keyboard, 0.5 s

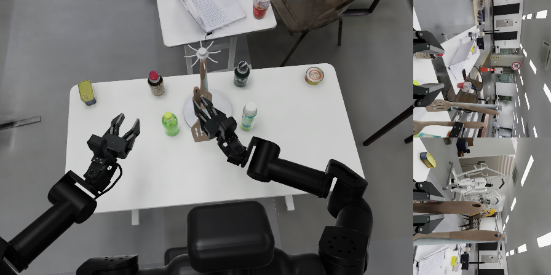R -35 967 486, -56 -5 83, 83 3 56, 21. L -259 945 415, 35 11 93, 94 0 -35, 48. Camera 1269, -1 94 35, 100 1 0

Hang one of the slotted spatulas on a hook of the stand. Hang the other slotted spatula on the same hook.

R> d6 r5 w5 x21
